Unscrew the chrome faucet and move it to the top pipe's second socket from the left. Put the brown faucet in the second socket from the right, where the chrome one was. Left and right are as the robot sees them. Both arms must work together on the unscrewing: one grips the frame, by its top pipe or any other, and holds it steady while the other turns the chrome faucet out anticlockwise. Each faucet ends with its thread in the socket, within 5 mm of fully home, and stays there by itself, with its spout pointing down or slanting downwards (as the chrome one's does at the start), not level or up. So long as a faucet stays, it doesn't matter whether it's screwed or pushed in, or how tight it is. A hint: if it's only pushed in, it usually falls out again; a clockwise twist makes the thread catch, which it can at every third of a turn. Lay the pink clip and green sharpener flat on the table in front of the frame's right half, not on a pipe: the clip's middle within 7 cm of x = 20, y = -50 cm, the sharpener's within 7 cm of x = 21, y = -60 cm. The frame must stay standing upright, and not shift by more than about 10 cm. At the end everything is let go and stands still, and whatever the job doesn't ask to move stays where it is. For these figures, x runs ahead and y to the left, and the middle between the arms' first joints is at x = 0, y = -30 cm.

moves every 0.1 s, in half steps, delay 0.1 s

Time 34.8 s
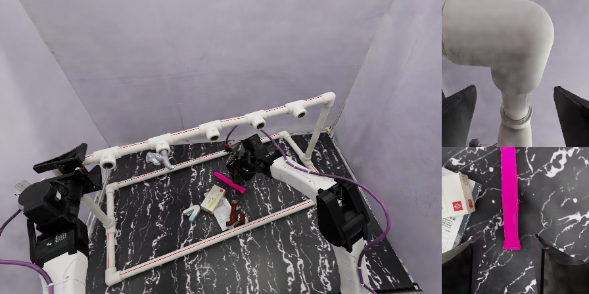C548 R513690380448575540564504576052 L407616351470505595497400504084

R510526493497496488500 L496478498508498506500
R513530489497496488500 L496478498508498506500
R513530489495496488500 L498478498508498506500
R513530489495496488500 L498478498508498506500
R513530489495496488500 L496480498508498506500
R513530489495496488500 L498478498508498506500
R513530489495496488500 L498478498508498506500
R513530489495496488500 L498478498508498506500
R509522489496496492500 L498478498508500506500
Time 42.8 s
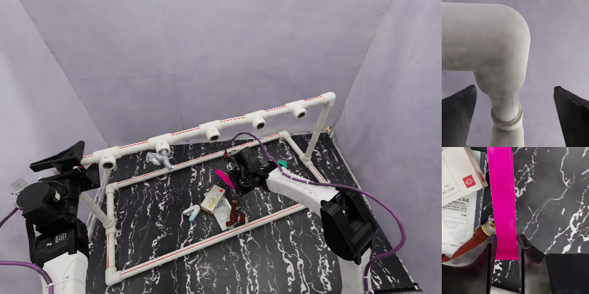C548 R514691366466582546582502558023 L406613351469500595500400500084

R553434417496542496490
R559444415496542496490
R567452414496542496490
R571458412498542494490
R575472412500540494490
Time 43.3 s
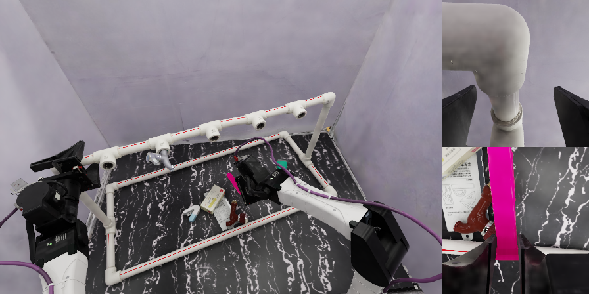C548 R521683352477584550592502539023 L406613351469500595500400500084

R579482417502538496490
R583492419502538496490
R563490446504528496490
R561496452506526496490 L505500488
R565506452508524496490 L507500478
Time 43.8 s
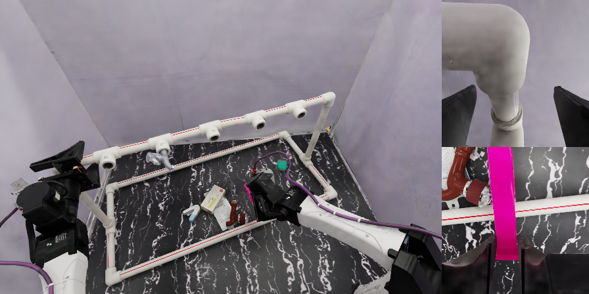C548 R532682337488584553598501520023 L406613351469500595500400500084

R578520441508526496490 L510500469
R559504459510520499490 L507500476
R552500467514520501490 L514506467
R552504467514522501490 L519514455494504500500
R567520452514524499490 L524522441492504500500
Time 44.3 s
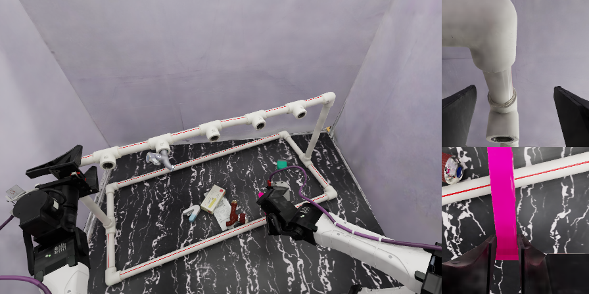C548 R542687328495583555599500511023 L408612345468498595501400498084

R554510463512520499490 L521512455494504500500
R554508467514520501490 L530532462492510504492
R558510467514522501490 L534558466486516505492
R573522452512524499490 L538584460480518507494
R558512465510520497490 L532562470484516507500
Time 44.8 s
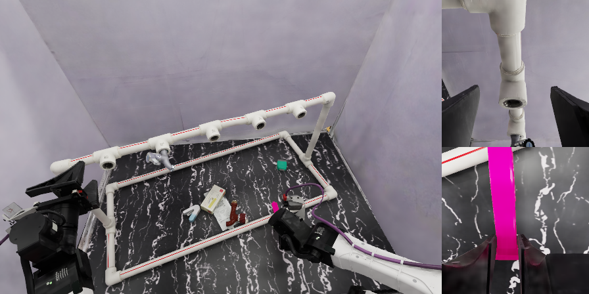C548 R553693318500581559600501500023 L412618333469501595504400502077

R547520477510516497490 L538556472485520511491
R543534481506514492490 L539562476485522513491
R548554475506514492490 L542584470481524513493
R535536484506512494490 L536570476483520509500
R520524499510510499490 L538564474483522511490
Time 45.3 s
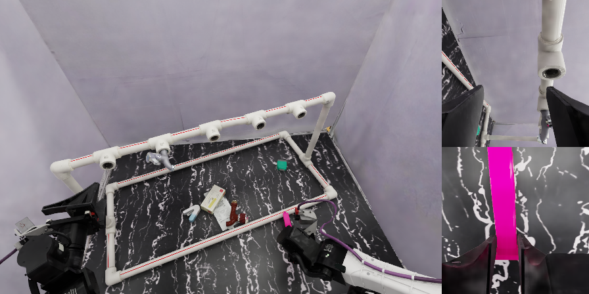C548 R559700312504580560600499494023 L417628327476506597511401508068

R512522507508508498490 L540566472483522513491
R509530509508506498490 L546582467481524515493
R511526509506504496490 L540570474483522511500
R509518509506504496490 L542568474483524511491
R508508508508504496490 L544570473481524513491
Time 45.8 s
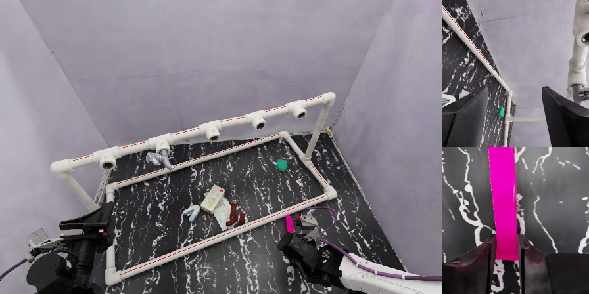C548 R560706311505580560600500491023 L423638321484511598521403514058

R508506508508502496490 L548586469477526515494
R508504508508502496490 L542572474481522509500
R509502509506502496490 L549568479479524513494
R509502509506502496490 L555570483477528517494
R509502509506502496490 L555570487475528515500
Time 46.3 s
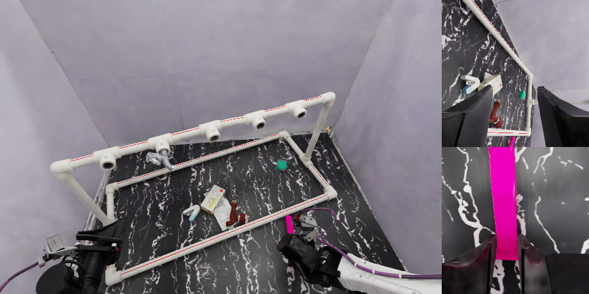C548 R560707311505579561600500491023 L430649316493518598533408520048

R509502509506502496520 L564570496473528518500
R509502509506502496520 L568566506470526524500
R509502509506502496519 L552550509475520521500
R514500505504502494500 L543546521475514523500
R516500503502502492500 L530542532470508526500
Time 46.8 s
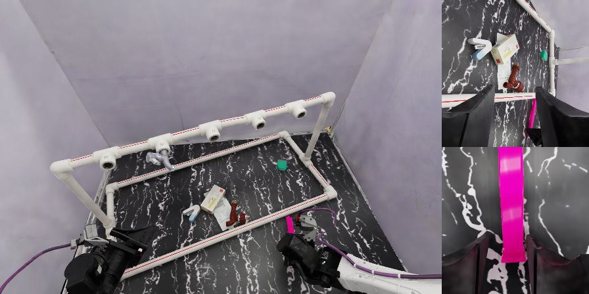C548 R559708312504578562600502491041 L445659315513530594549415520046

R514500501502502494500 L528530530477508521500
R512478499500502494500 L538516534480512525500
R510458499500500494500 L536500542486508529500
R510458499 L534486538493510524500
R509438523 L542486543493512524500
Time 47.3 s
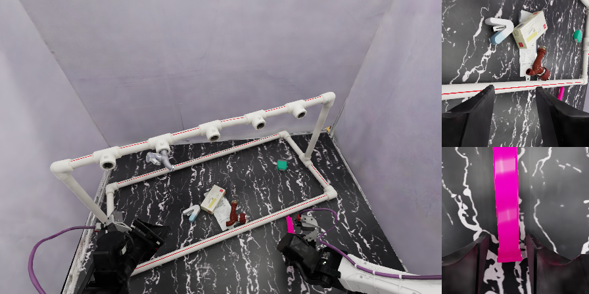C548 R560706312505578563600501491041 L455669319519550584563428529046

R511432543500502496500 L533492544493510524500
R515432551498502494500 L540486542495512522500
R508446563496498496509 L549484543495518522500
R504468564492494494509 L547490543493516522500
R504482572490492493507 L551490543493518522500
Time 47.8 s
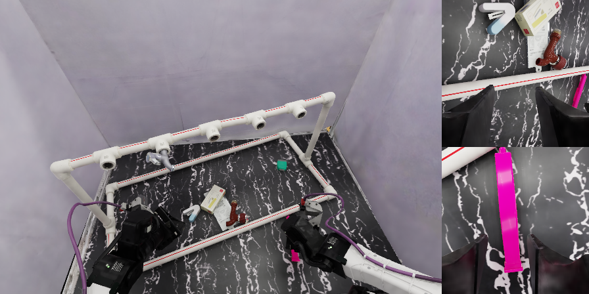C548 R562696322509576565599501485046 L463673324520563575576441529046

R495478584494492498506 L558492542491520521500
R486468593500490504506 L556498541489520521500
R482466597502490506500 L556502537487520521500
R484466599502490506506 L556506533485520523500
R484468599502490506506 L556508531483520523500
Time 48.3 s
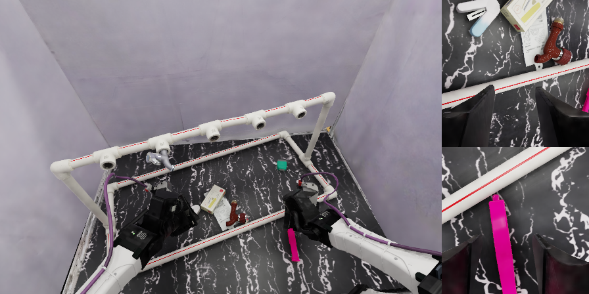C548 R565695339514578561598497482056 L475675332522572565587455521046

R486468599502492506500 L554510529483520523500
R486468599504492506506 L554514527480520525500
R488466599502492504506 L555516525480522525500
R488466599502492504500 L555516523478522525500
R490466600502494504506 L553518521478524527500
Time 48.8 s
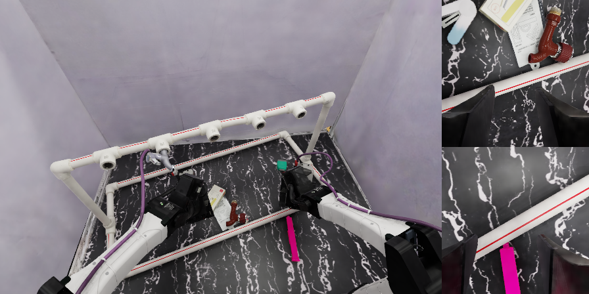C548 R565692358514578561598498481065 L487677338520582554594468513046

R492470596500494504505 L553520519478522527500
R495472590500494504500 L553522517478524527500
R497474588498494504506 L551524515476524527500
R499476584496494502506 L549524515476524529500
R497476584494494502505 L547524513476524529500
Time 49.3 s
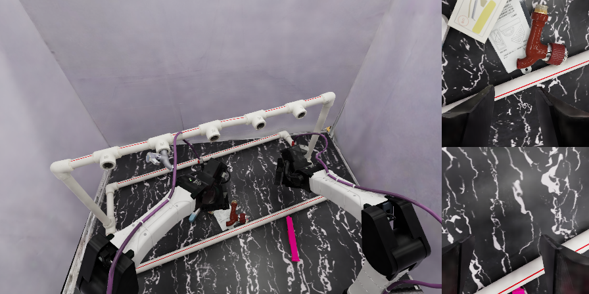C548 R565689376514576563598499479073 L497680344517589543598480503046

R499482582494494502505 L549526511474524530500
R500488572494496502505 L544528505474522530500
R500494558494496502500 L536528502476520529500
R501496542492494502500 L523526491478516525500
R498502528494494502500 L507530486481512521500
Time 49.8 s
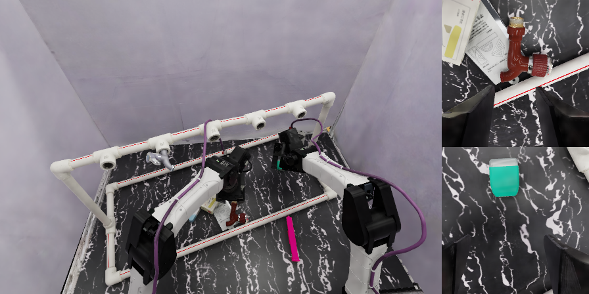C548 R566688392515576563597499477080 L508684350511594532599491491046

R499506518494492504500 L499532486485508517500
R497510510496494504500 L497534488489506513500
R495508512496494504500 L498532492491504511500
R495502514498494504500 L502528496494502508500
R493498518500494504500 L504528498496502508500
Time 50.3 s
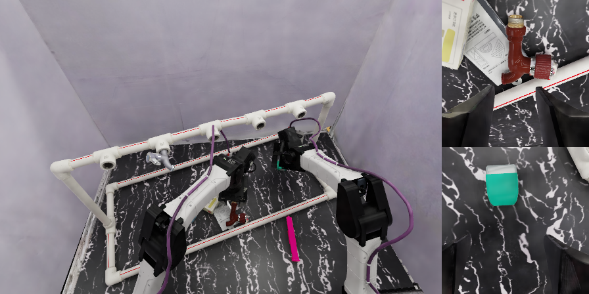C548 R567692395516578561597498478080 L509688350507596526599496487046

R495496520502494504500 L504528500496502508500
R495494522504494504500 L506528502496502506500
R493490520504494504500 L506526502498502506500
R493486520504494504500 L508520502
R491484515504494504500 L506512502
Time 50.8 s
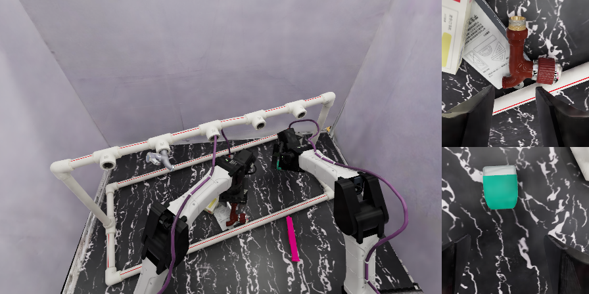C548 R567695396516579560597497478080 L509691350506597525599498486046

R491480515504494506500 L504512500
R491480515504494506500 L504512498
R491480515504494506500 L504512498
R493480516504494504500 L504512498
R491480513504494504500 L502512498
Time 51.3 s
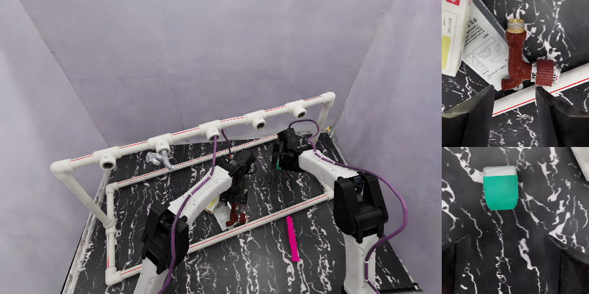C548 R567695396516579560597497478080 L509691351506597525599498486046

R491480513504494504500 L502512496
R491480513504494504500 L502512496
R491480513504494504500 L504512498
R491480513504494504500 L502512496
R493482512504494504500 L502512496
R496490508 L502512496
L502512496
L502512496
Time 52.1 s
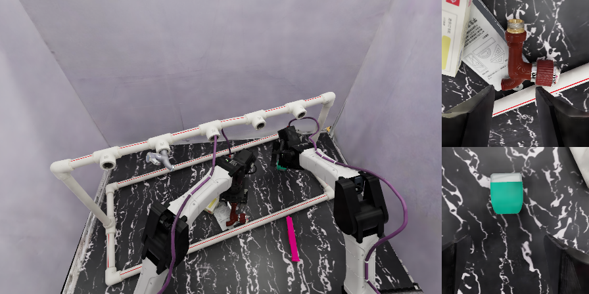C548 R567693398513578561598499480080 L509691351506597525599498486046

L504512496
L504510496
L502502496
L500494498
L500492500
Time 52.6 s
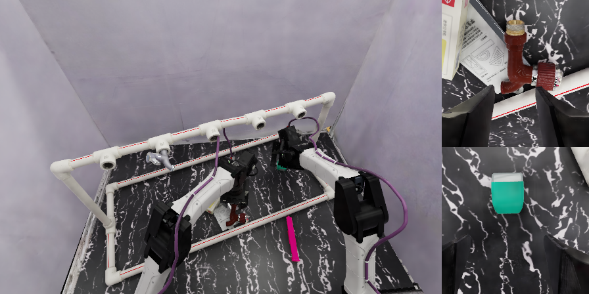C548 R566693398512578561598500481080 L509694351504597524599500486046

L500492498
L500492498
L500492498
L500492498
L500492498
R502508506 L502504502
R503516512 L502516506500502500500
R504532526 L503540512500504500500
R506546532 L503558516500506500500
R504540526 L501556514
R505538524500496500500 L499558510498506502500
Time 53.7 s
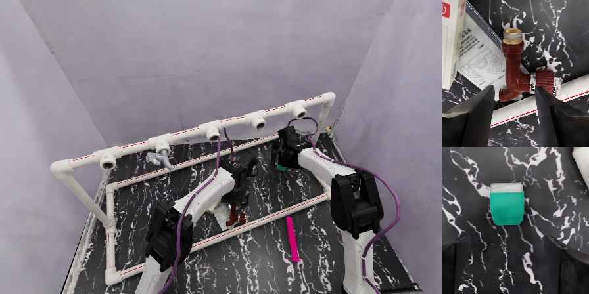C548 R567697401513578561598500480080 L510697352505597525599500484046

R503528524 L499550510
R502524530 L499544510
R501520524 L498536506
R501520518 L496532504
R499516514 L494528504
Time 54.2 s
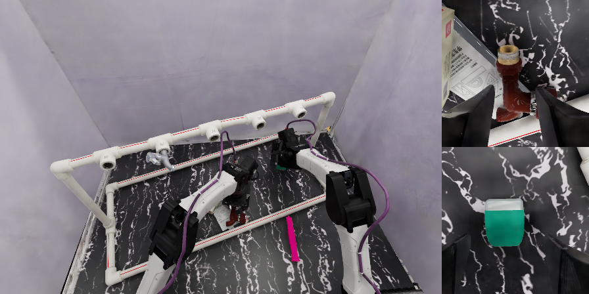C548 R568704406512578561598499481080 L512704354505597525598500481046

R499514514 L492528502
R501516514 L492528502
R501514510 L490526499
R501514510 L490522497
R501514510 L490518497
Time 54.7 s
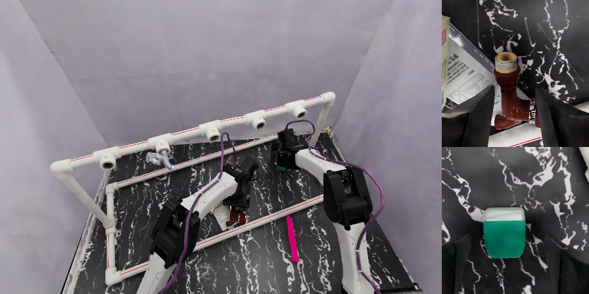C548 R569706408512578561598500482080 L512706354505596526598500481046

R499512510 L490516497
R500510506 L490516497
R500506504 L490516497
L490516497
L490516497
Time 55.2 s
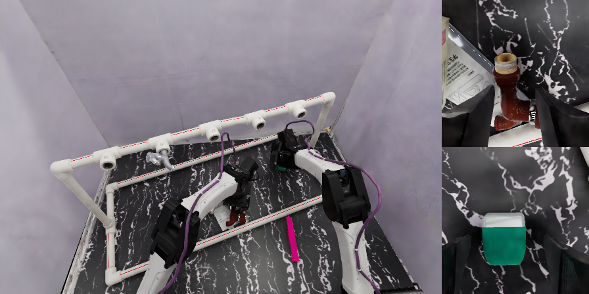C548 R569707409512578562598500482080 L512706355505596526598500481046

L490516497
R500506500 L488516497
R500504500 L490514497
L492510498
L496506500
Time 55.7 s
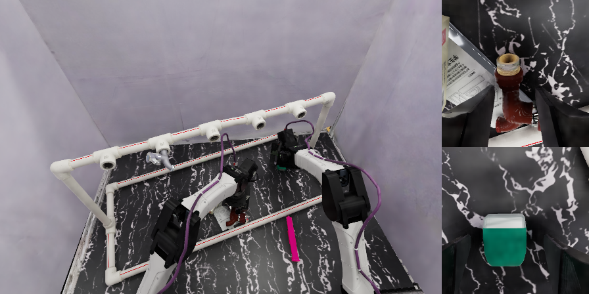C548 R569707409511578562598500482080 L511707354504597525598500481046

L496504500
L496504500
L496504498
L496504500
L496504500
L496504498
L496504498
L496504500
L496504500
L496504500
L496504500
L496504500
L496504500
L496504500
L496504498
L498502498
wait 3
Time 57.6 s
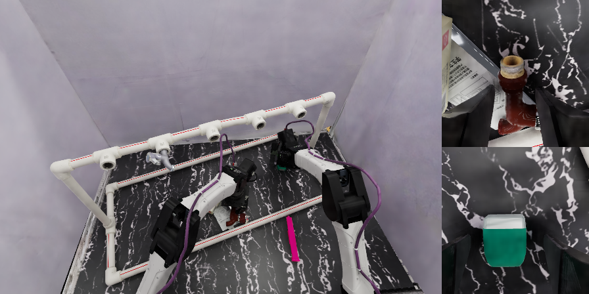C548 R569707409511578562598500482080 L510708354504597525598500482046

R500502498500500500460 L502498498498502498460
R500502498498500500460 L502498498498502498460
R500502498498500500460 L502500498498502498467
R500502498498500500460 L502498498498500498480
R500502498498500500460 L502500498498500498480
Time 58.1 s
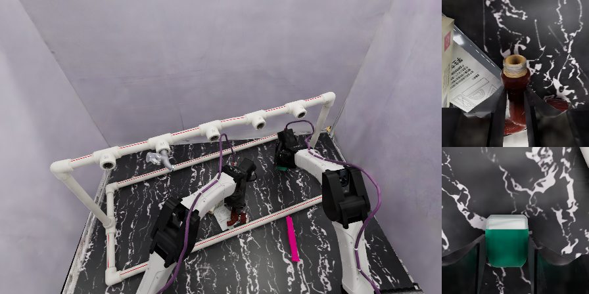C548 R569707409511578562598500482042 L510708355504597525598501481020

R500502498498500500460 L502500498498500498480
R500484498 L504490496
R500468496 L502480496
R501446476 L502466496
R505428456 L502454496
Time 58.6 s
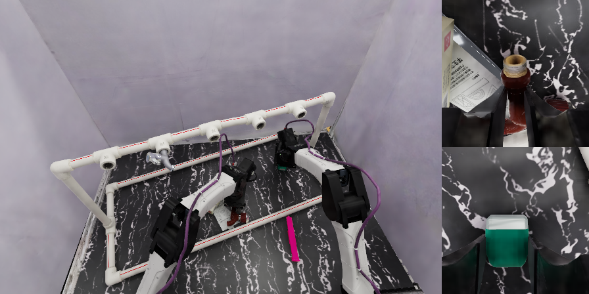C548 R568706410511578561598500482042 L510708354504597524598500481020

R507422444 L504448498500500496490
R509410424 L506440498502498494490
R507404418508502502490 L504436498504496492490
R508414406506504502490 L504426496504496492490
R502432432508504502490 L508426502507496490490
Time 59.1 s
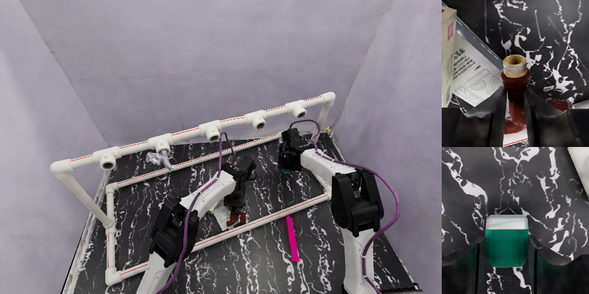C548 R571698396512580558598498482042 L510706353504598522598501481020

R504438434508504502490 L508418500509492485490
R504444428508506500490 L510418499511488479490
R505444410506506500490 L508414494514486475490
R502440432508506502490 L508416496516488475490
R502438432510508501490 L514418501516486473490
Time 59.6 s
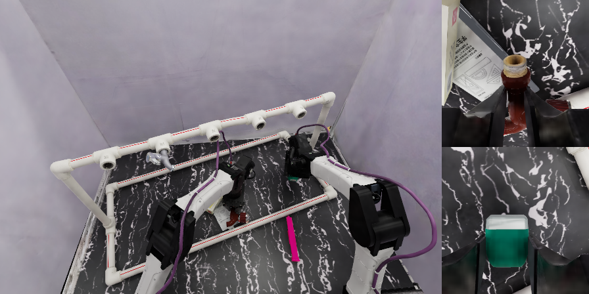C548 R573692385512581558598499482042 L509702351507597521599497484020

R509448422508508500490 L518424503518486471490
R512462399504508498490 L516428501516484471490
R511464419504508498490 L514432503516486475490
R513466421506508498490 L518428505516486473490
R515476417504510498490 L518426507518486471490
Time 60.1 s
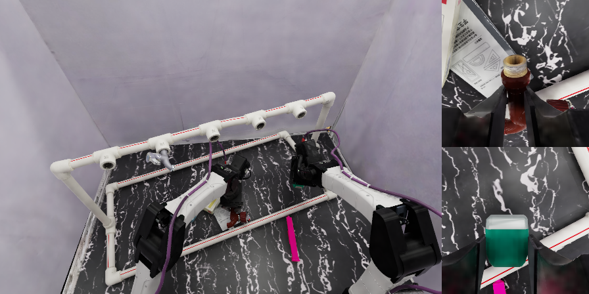C548 R574684372511579561598501481042 L509697350514596526599488490020

R520490395502510498490 L516426501516484469490
R517488417502510498490 L516428503516486473490
R519492419504508498490 L518426505518486471490
R521504419504508498490 L520426505518486469490
R526520401502510498490 L516428501518486469490
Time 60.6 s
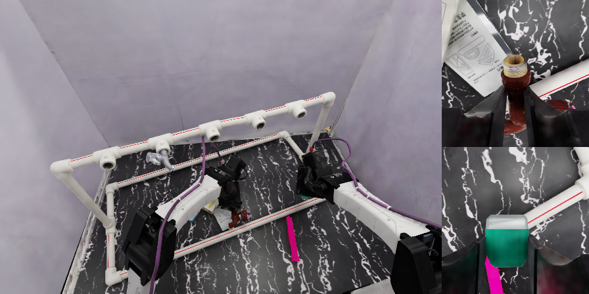C548 R576684358512579560598500479042 L509694348521593529598480496020

R519510423504508498490 L518428505516488471490
R518506431508508498490 L519426509518486471490
R520514429506508498490 L520424507518486469490
R527528411504510496490 L516426501518484469490
R522520431504510498490 L516428503516488471490
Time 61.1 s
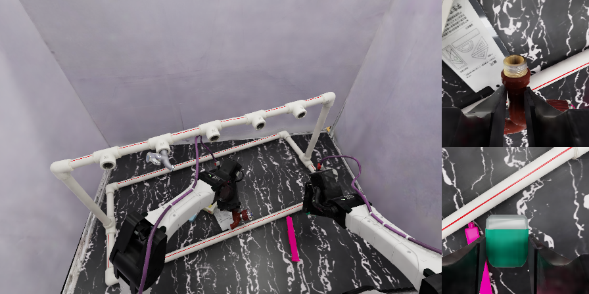C548 R579688343513580559598500478042 L510691346527590534596471501020

R522518433506510498490 L518424507518488469490
R524522427504508498490 L519426509518486469490
R528536407502508496490 L518428503518486467490
R525526425502508496490 L518430505516488471490
R522540433500508496490 L520424505518486469490
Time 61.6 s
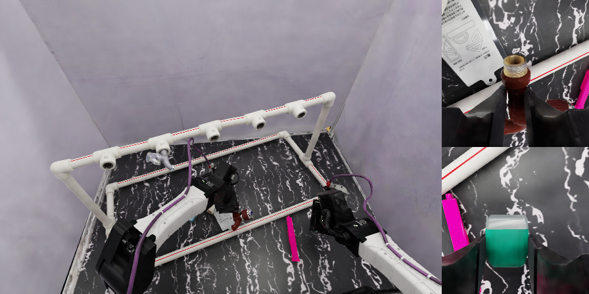C548 R583691330513578561597502477042 L510688345533586538592462506020

R524558437498510496490 L520420507520486465490
R524570435496510496490 L518422503518486467490
R519570457500508496490 L518416503520484463490
R511566485506508498490 L520410507523482457490
R508556498506508498490 L520408505523478455490
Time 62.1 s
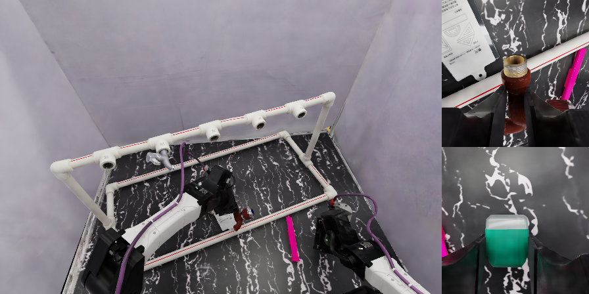C548 R585702319515580559597500476042 L510684343539580545586451512020

R506542504508506498490 L520404505523478453490
R503516510510506499490 L521400511523478451490
R503506510512506499490 L523400511525478451490
R506506504508506498527 L521402511525478451490
R506508498504506498527 L521400513525478451490
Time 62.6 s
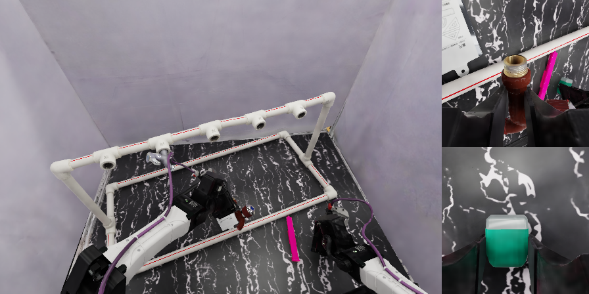C548 R585707320515579560597500476042 L510678341546571554576437518020

R508510494502506496526 L521398513525478449490
R508510492502506496500 L521396515527478450490
R508486492502506496500 L519394513527478450490
R508462492502506496500 L517392513527478452490
R496436494508500500500 L517392513527478454490
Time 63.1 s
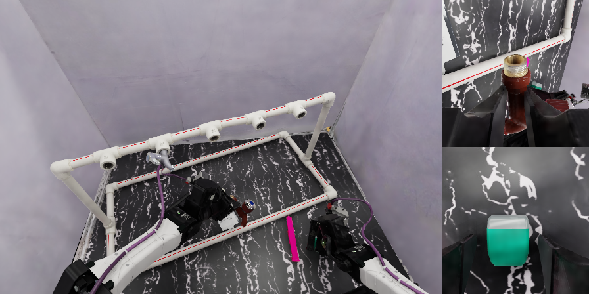C548 R585706320515579560597500476067 L510673341551558563560423523020

R484412497514494503500 L517394511527480456490
R480422493514490503500 L517402509524482459490
R469438484516482503500 L514402507525482457490
R457450481518476505500 L512398507527480456490
R445450483524468507500 L512394505527480454490
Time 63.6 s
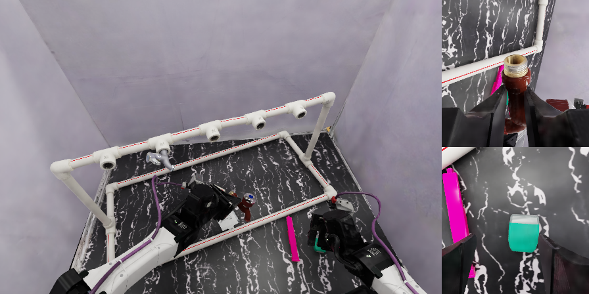C548 R579691321505571570599507486067 L511667342551546573543413524020

R440440490529466510500 L512388505529478452490
R438436496531466510496 L510382505529478450490
R436434498533464510500 L508384504529476448490
R432428504535464512495 L506394504525482457490
R429420508539464514500 L504404504522486465490
